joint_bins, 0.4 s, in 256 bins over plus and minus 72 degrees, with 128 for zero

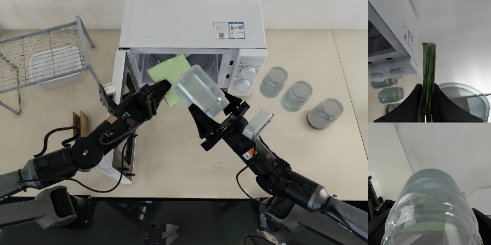R joints 49 49 -19 9 -44 13, 208 -85 367, 69 67 27, 72 -60 -36, 74. L joints -63 65 -46 -73 -22 -7, 248 9 357, 75 -64 -14, -6 -27 96, 7. Camera -47 -48 866, 38 2 -93, 1 -100 -2

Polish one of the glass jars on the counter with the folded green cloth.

128 127 128 128 129 42 85 128 128 127 125 128 132 0
